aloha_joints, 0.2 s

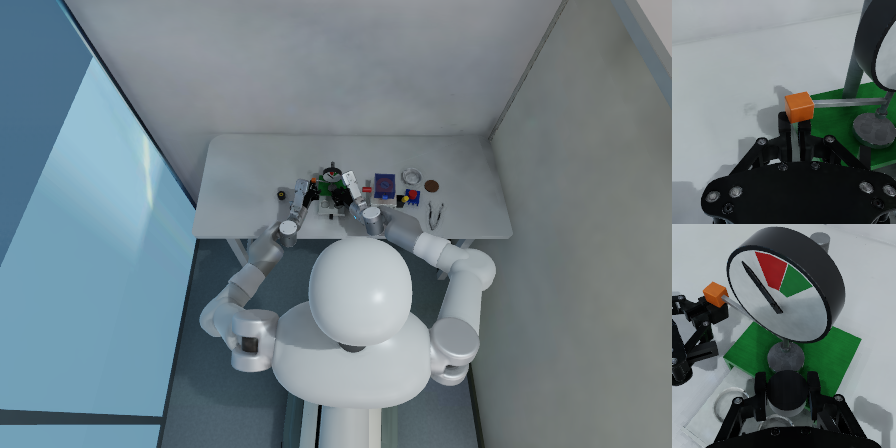R joints 68 19 -92 -74 83 12 -23, 615 68 77, 73 49 -47, 56 -83 0, 31. L joints -29 32 44 -81 -44 4 15, 646 170 78, 96 -22 -18, -23 -97 0, 5. Camera -165 26 1303, 46 3 -89, 7 -100 0
[-0.498, 0.560, 0.771, -1.408, -0.766, 0.073, 0.269, 0.07, 1.192, 0.325, -1.601, -1.293, 1.443, 0.214, -0.405, 0.43]

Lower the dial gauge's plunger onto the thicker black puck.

[-0.493, 0.561, 0.751, -1.431, -0.759, 0.094, 0.266, 0.05, 1.193, 0.326, -1.600, -1.295, 1.444, 0.214, -0.404, 0.28]
